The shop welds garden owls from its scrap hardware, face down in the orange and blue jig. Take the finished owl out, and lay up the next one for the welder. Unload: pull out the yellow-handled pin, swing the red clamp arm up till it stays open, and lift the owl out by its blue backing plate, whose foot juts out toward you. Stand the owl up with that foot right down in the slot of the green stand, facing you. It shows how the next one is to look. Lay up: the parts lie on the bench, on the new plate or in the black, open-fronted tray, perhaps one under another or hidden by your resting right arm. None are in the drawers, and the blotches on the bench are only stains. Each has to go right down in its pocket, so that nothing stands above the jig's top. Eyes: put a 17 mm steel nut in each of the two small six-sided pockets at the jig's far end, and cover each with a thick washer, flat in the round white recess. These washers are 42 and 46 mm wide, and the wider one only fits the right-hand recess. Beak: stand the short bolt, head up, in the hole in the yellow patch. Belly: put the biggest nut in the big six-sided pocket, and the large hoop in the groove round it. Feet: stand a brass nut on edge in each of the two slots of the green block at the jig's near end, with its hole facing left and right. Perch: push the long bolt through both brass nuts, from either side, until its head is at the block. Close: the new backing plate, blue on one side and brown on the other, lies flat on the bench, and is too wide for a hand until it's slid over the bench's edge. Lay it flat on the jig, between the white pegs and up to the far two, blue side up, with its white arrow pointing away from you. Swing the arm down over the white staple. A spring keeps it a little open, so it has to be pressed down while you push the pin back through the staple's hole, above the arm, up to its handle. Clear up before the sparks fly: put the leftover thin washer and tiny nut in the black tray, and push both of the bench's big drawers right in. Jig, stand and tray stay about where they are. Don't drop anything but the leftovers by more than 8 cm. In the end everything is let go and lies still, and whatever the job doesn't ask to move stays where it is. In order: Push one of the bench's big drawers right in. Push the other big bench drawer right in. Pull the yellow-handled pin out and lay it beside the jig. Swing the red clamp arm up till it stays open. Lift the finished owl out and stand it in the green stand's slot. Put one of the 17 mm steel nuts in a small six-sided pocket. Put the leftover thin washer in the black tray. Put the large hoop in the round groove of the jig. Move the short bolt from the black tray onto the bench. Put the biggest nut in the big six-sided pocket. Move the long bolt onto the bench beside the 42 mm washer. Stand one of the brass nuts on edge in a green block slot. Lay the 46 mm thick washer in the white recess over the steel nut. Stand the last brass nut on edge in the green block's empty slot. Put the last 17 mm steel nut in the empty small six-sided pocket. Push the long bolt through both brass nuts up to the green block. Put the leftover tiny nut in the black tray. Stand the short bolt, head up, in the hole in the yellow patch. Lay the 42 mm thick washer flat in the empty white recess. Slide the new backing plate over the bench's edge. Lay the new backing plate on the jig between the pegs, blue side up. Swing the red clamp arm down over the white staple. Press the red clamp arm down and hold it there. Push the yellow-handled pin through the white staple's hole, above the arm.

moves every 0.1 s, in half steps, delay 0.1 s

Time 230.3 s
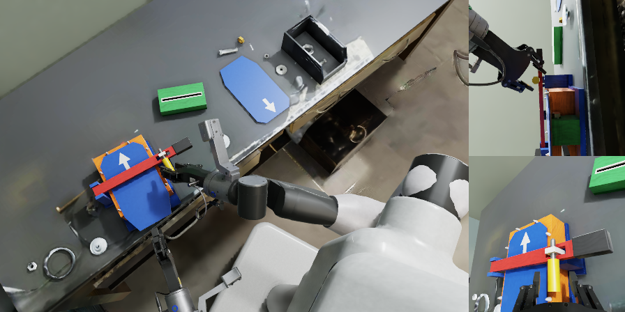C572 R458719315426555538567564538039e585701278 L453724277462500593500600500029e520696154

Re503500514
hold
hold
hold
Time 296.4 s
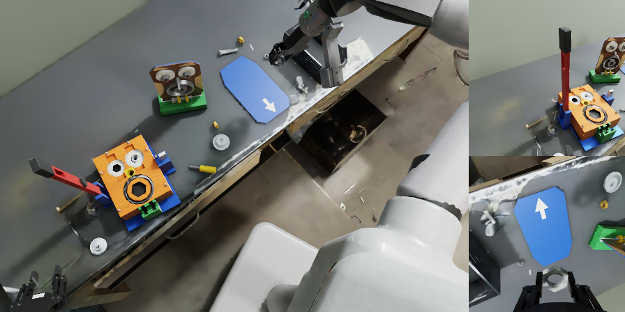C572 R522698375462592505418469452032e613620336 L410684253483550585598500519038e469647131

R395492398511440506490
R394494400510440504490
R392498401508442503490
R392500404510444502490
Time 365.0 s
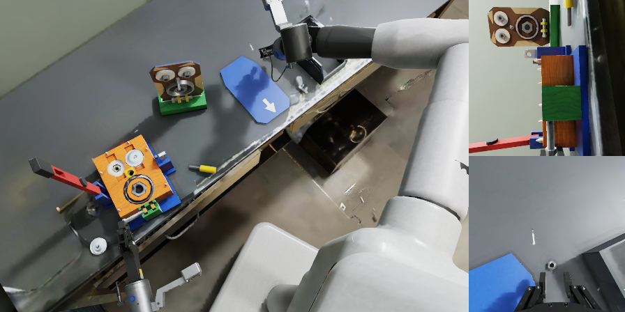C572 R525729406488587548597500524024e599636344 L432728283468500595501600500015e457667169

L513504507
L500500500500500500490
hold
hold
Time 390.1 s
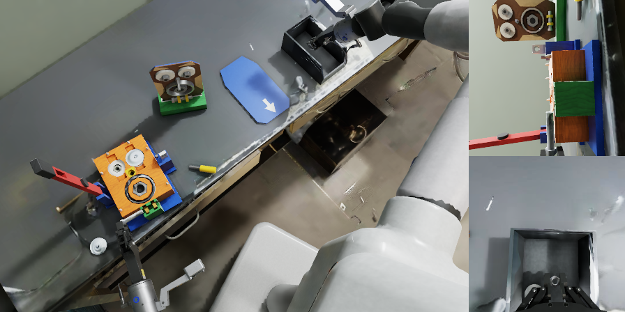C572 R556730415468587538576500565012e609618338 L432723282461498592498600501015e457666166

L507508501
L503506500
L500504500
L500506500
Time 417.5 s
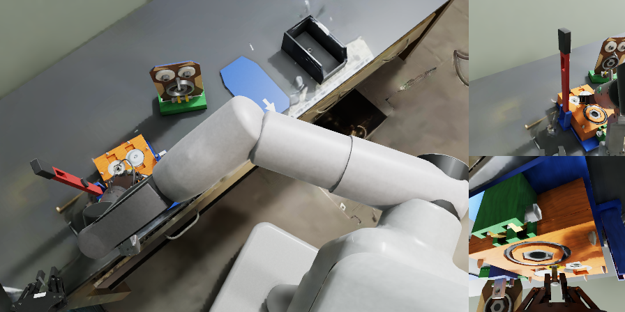C572 R434720313490577563401495490011e502627300 L411684253483550585598500519018e467637131

R503506497
R501504496
R501504496
R501504496
R500504494
R499504496
R499502496
R499502496
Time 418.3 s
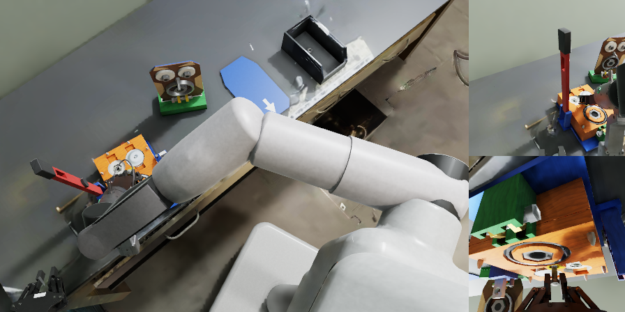C572 R434720313491577564401496491011e502628299 L411684253483550585598500519018e467637131

R497502497
R497500497
R497500497
R496500499
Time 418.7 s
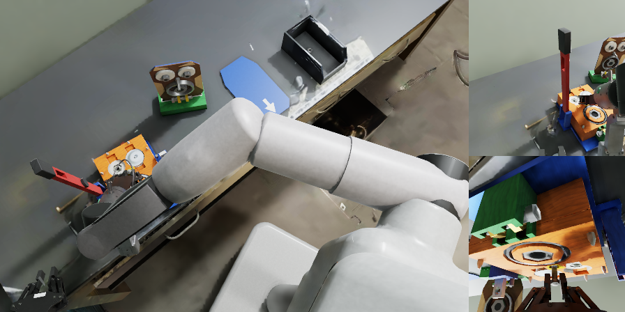C572 R434720313491577563401496491011e502628299 L411684253483550585598500519018e467637131

R496498499
R497498500
hold
R497498500
R499498501
hold
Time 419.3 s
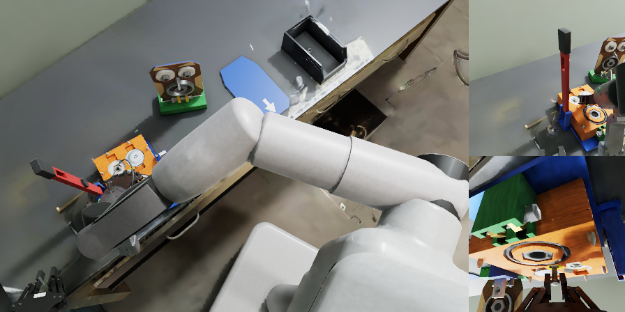C572 R434720313491577563401496490011e502628299 L411684253483550585598500519018e467637131

R500498500
hold
R503500500
R503502500
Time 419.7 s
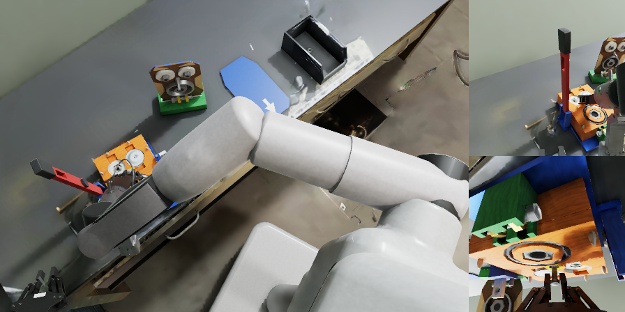C572 R434720313490577563401496490011e502627299 L411684253483550585598500519018e467637131

R501506499
R503506497
R503506497
R501504496
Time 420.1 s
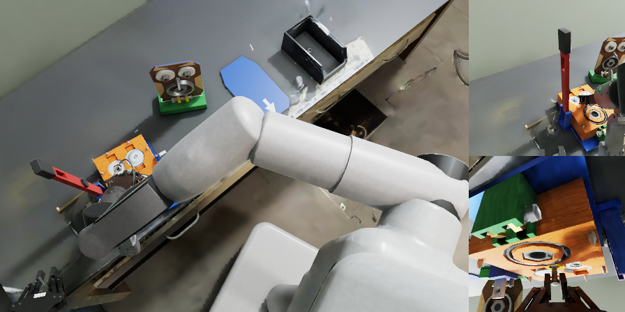C572 R434720313490577563401495491011e502627299 L411684253483550585598500519018e467637131

R501504496
R501502496
R500502494
R499502496
R499502496
R500504497
R499504499
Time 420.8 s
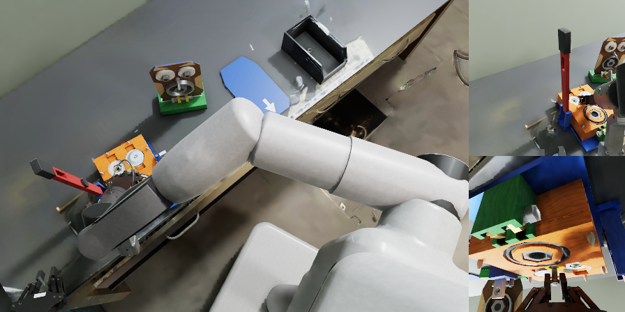C572 R433720313491577563401496491011e502628299 L411684253483550585598500519018e467637131

hold
R497502500
R497500500
R499500501
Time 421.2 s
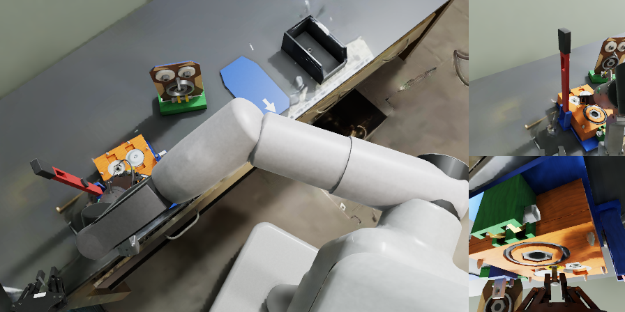C572 R433720313491577563401496491011e502628299 L411684253483550585598500519018e467637131

R499500501
R500498503
hold
hold
R501500501
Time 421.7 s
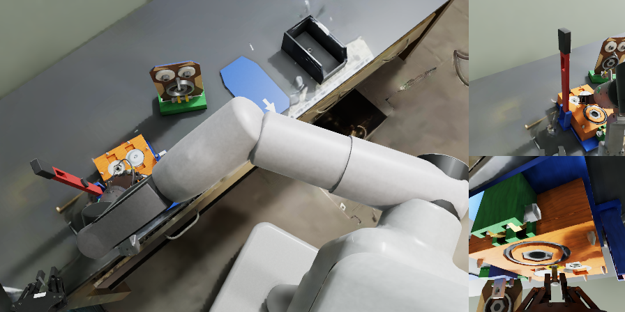C572 R433720313491577563401496490011e502627299 L411684253483550585598500519018e467637131

R501504501
R503504500
R503504500
R504504499
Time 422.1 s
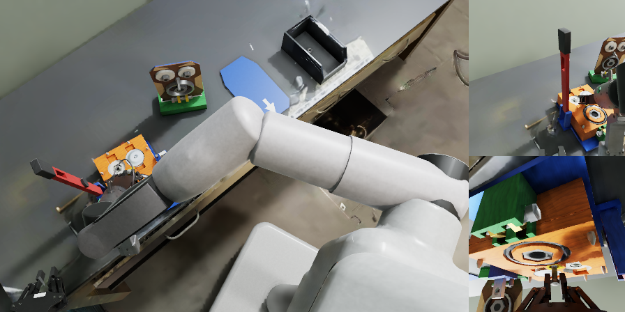C572 R433720313490577563401495490011e502627299 L411684253483550585598500519018e467637131

R504504499
R504504499
R503504497
R503504497
R501502496
R501502496
R501502496
R500502494
R499502496
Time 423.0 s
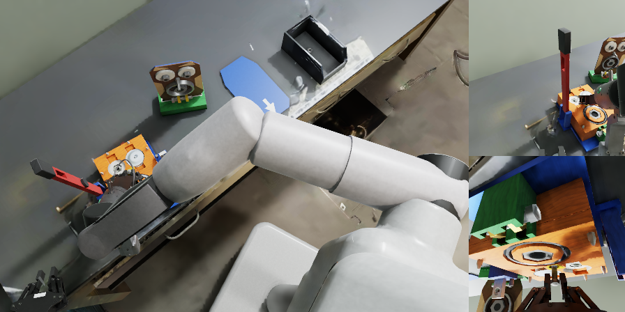C572 R434720313490577564401495491011e502627299 L411684253483550585598500519018e467637131

R499502496
R499502499
hold
R499500499
R497498500
R497496500
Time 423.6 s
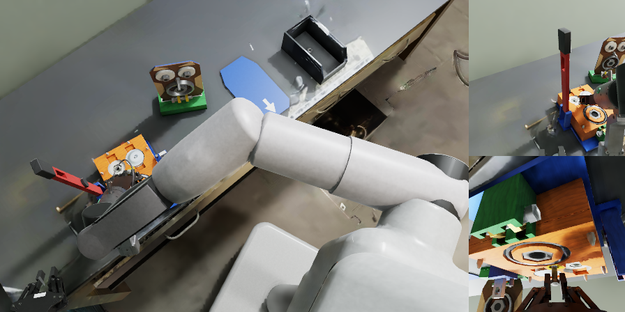C572 R433720313491577563401496490011e502628299 L411684253483550585598500519018e467637131

R499496501
R499496501
R500498503
hold
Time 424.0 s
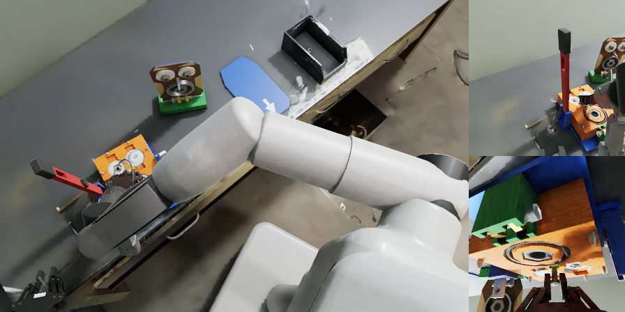C572 R434720313491577563401496490011e502627299 L411684253483550585598500519018e467637131

R501498501
hold
hold
R501498501
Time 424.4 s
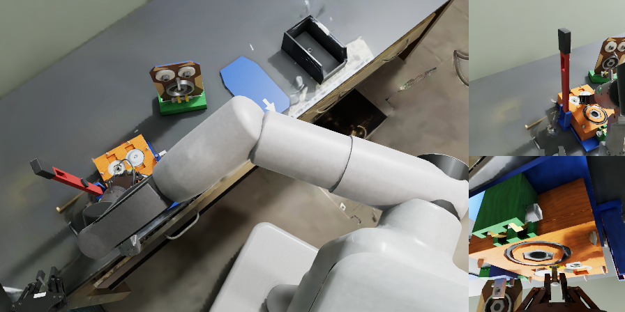C572 R434720313490577563401496490011e502627300 L411684253483550585598500519018e467637131

R501498499
R501500499
R501504499
R500504497
R499504496
R499502496
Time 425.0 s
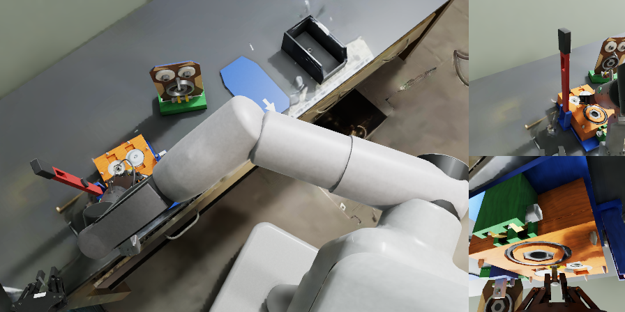C572 R434720313491577563401496491011e502627300 L411684253483550585598500519018e467637131

R499502496
R497502497
R496502496
R496502496
R496502499
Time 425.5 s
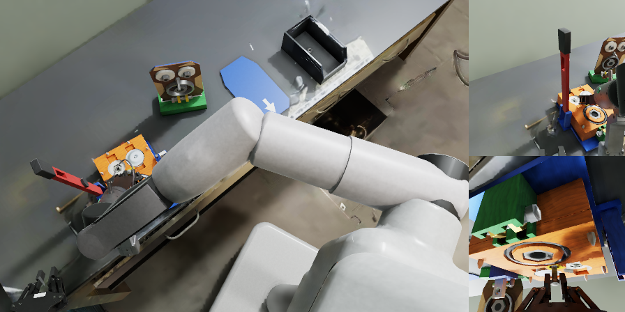C572 R434720313491577563401496491011e502628299 L411684253483550585598500519018e467637131

R496502499
R496500499
R496500501
hold
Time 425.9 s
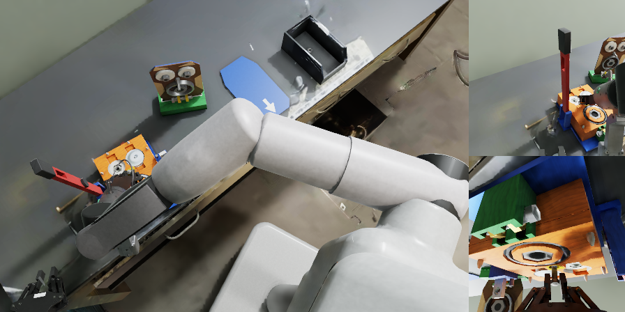C572 R433720313491577563401496491011e502628299 L411684253483550585598500519018e467637131

R497498503
R497496503
R497496503
R500498503
R500500503
hold
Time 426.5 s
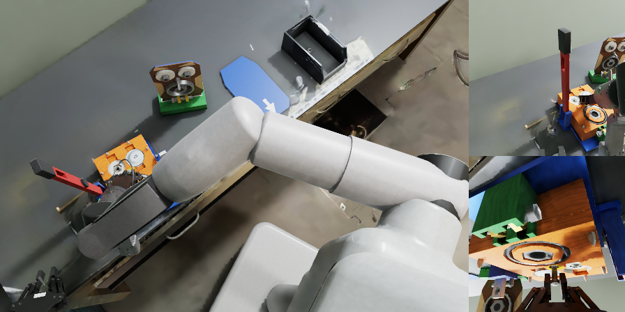C572 R434720313491577563401496490011e502627299 L411684253483550585598500519018e467637131

R500502503
R501502501
hold
R501500499
hold
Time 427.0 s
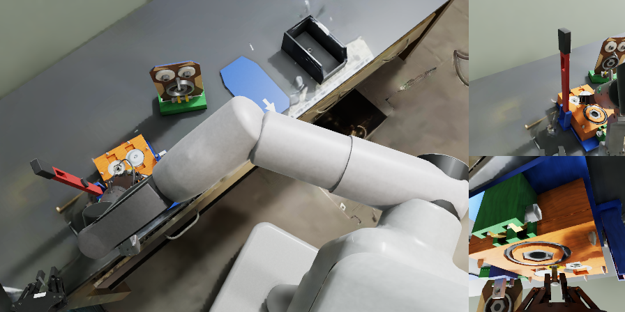C572 R434720313491577563401496490011e502627299 L411684253483550585598500519018e467637131

hold
R500500497
hold
R499502496
R497502497
R496502499
R496502499
R496502499
R494500500
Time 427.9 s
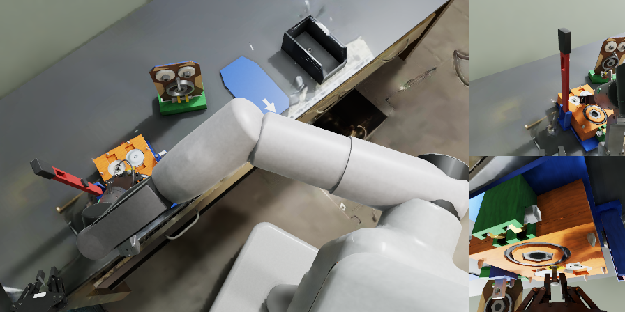C572 R434720313491577563401496491011e502628299 L411684253483550585598500519018e467637131

R496500501
R496500501
R494500503
R496498504
R496498504
R500500500
hold
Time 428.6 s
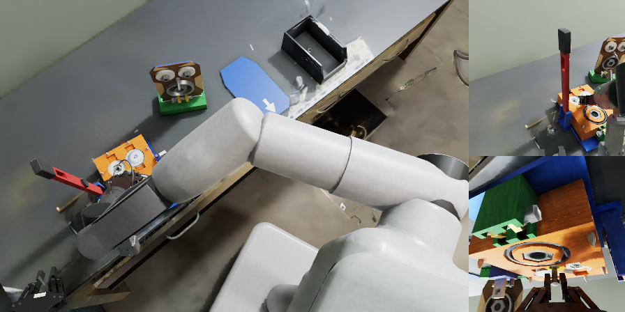C572 R434720313491577563401496491011e502628299 L411684253483550585598500519018e467637131

hold
hold
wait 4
R500494500
R500488500
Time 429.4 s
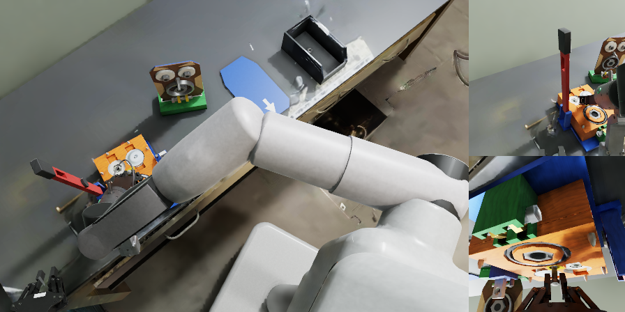C572 R434720313490577563401496490011e502627299 L411684253483550585598500519018e467637131

R499488501
R496492501
R497496500
R497496500
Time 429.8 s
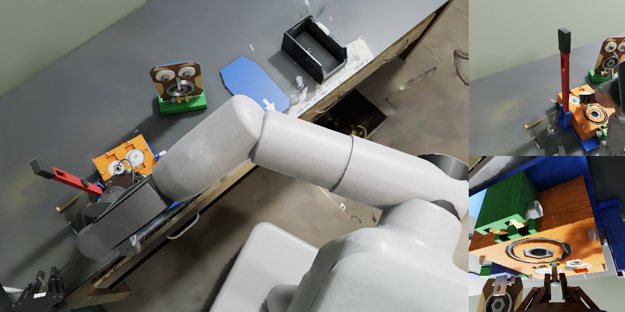C572 R434719313491577563401496490011e502626300 L411684253483550585598500519018e467637131

R497496500
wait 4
R500500503503498497490
R499502504507496496490
R499506504507498499490
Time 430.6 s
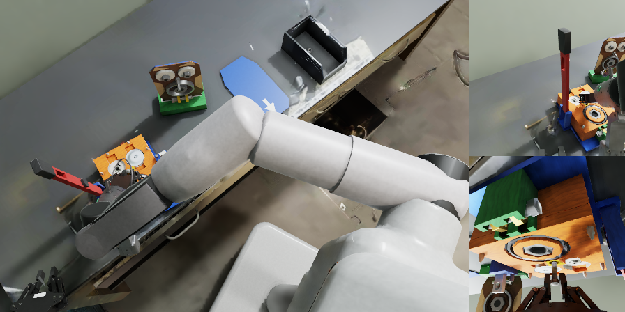C572 R433719313491576564401497489011e502627299 L411684253483550585598500519018e467637131

R500508503
R501510504
R501510504e503520509
R500512503e503522509
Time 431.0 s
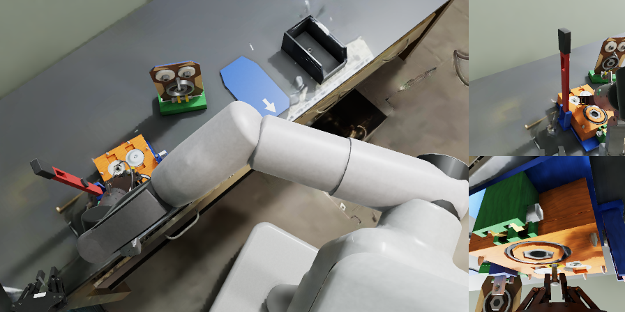C572 R433720313491575566401498488011e501628298 L411684253483550585598500519018e467637131

R500500500
R500500500
hold
hold
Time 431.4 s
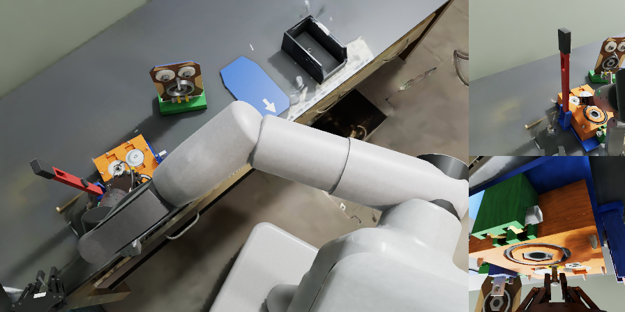C572 R433720313491575566401497489011e502629299 L411684253483550585598500519018e467637131

hold
R500496500
R500490500
R500490500
R500496500
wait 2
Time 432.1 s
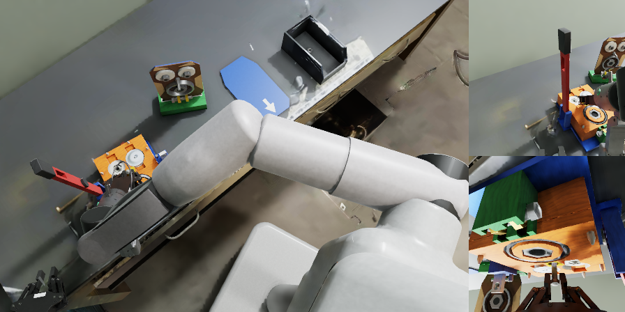C572 R433719313491575566401497489011e502629299 L411684253483550585598500519018e467637131

R501500504
R501500504
R501500507500498503490
R500502508
R500502508
R500500500
hold
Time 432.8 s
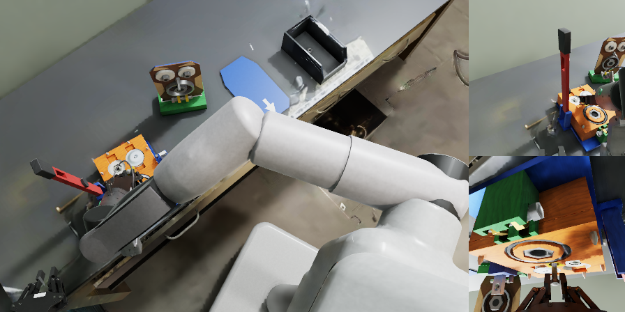C572 R434719313489575565401496488011e502628300 L411684253483550585598500519018e467637131

hold
hold
R500504500
R500506500
R500506500
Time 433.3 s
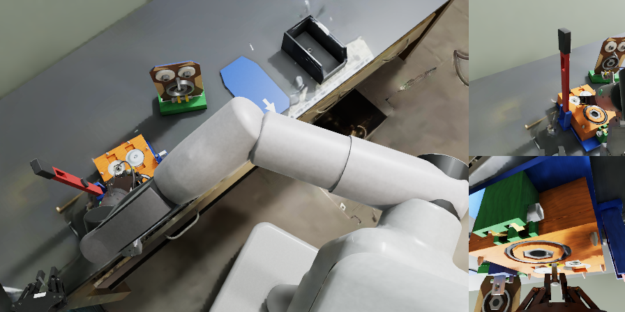C572 R434720313489575566401496488011e502629300 L411684253483550585598500519018e467637131

R499506501
R499508501
R500506500
R500504500
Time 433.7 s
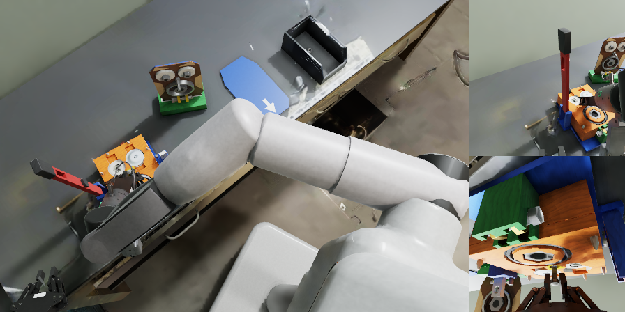C572 R434720313489575566401496488011e502629300 L411684253483550585598500519018e467637131

hold
R500502500
hold
R500500500
hold
hold
hold
R500502500
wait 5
R500500500
hold
R499500499
hold
R497500500
R499500501
hold
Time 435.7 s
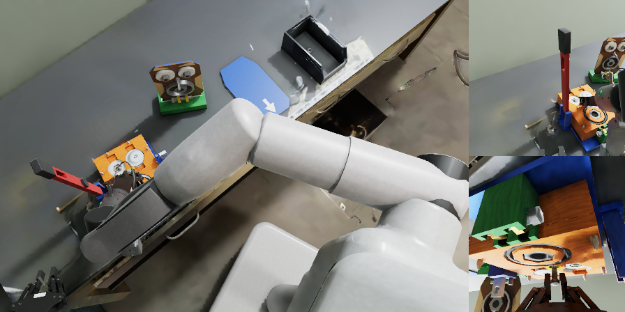C572 R434720313489575566401496488011e502629300 L411684253483550585598500519018e467637131

R499498501
R500498503
hold
R501498501
hold
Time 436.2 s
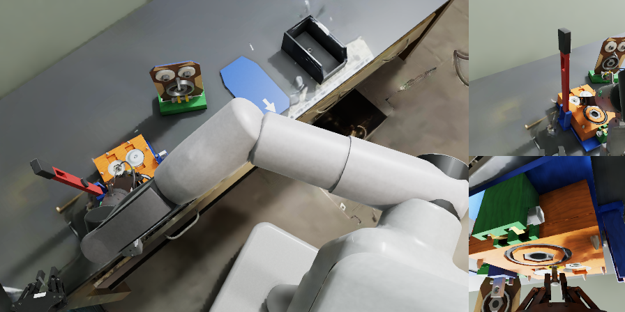C572 R434720313489575565401496488011e502629300 L411684253483550585598500519018e467637131

R503498500
hold
R501502499
R501506499
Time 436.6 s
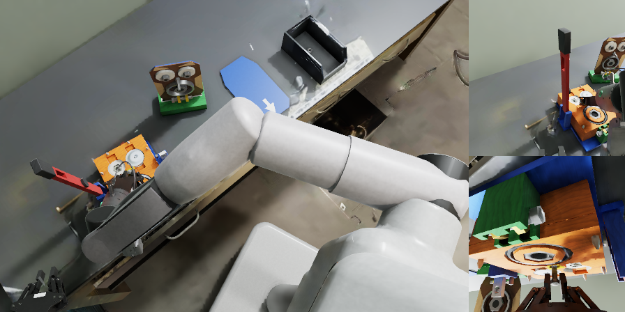C572 R434720313489575566401496488011e502629300 L411684253483550585598500519018e467637131

R500506497
R500504497
R500504497
R499502496
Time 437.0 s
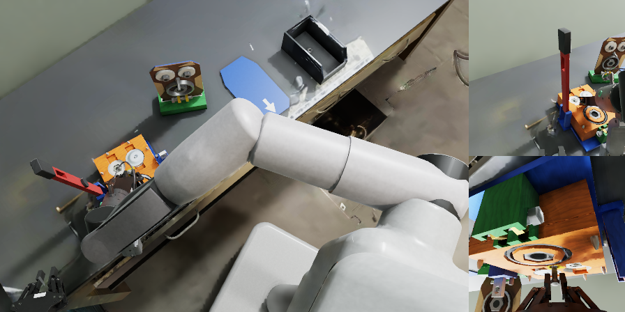C572 R434720313489575566401496488011e502629300 L411684253483550585598500519018e467637131

R499500496
R497500497
hold
R499500499
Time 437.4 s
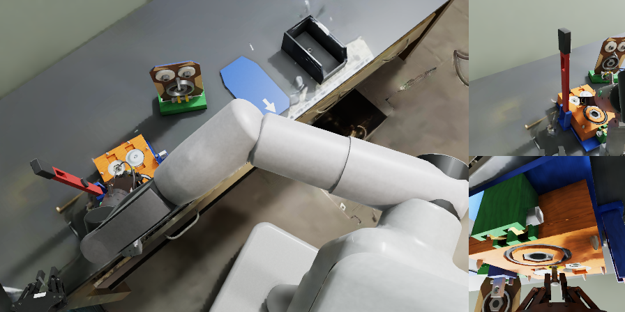C572 R433720313489575566401496488011e502629299 L411684253483550585598500519018e467637131

R497500500
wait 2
R499500501
hold
R500498503
hold
